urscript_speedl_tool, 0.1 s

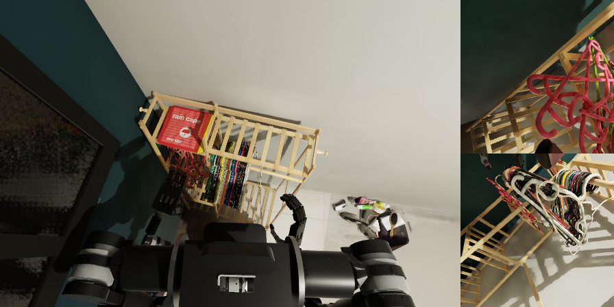R 214 1228 126, -66 -66 36, 27 25 93, 109, tips -34 86 166, 45 202 220, 41 229 196, 41 248 165. L -335 1294 290, 70 64 32, 35 9 -93, 108, tips -31 -93 162, 33 -208 206, 27 -234 181, 26 -251 149. Camera 1368, -1 93 38, 100 1 0

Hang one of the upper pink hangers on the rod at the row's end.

speedl(in_tool([0.000, 0.000, 0.000, 0.00, 0.00, 0.00]), a=5) # right
rq_move(18) # right
set_thumb([0.000, 0.000, 0.000]) # right
set_index([0.000, 0.000, 0.000]) # right
set_middle([0.000, 0.000, 0.000]) # right
set_ring([0.000, 0.000, 0.000]) # right
speedl(in_tool([-0.008, 0.001, 0.012, 0.13, -0.10, 0.07]), a=5) # left
rq_move(50) # left
set_thumb([0.000, 0.000, 0.000]) # left
set_index([-0.152, 0.092, -0.059]) # left
set_middle([-0.160, 0.099, -0.056]) # left
set_ring([-0.153, 0.097, -0.048]) # left
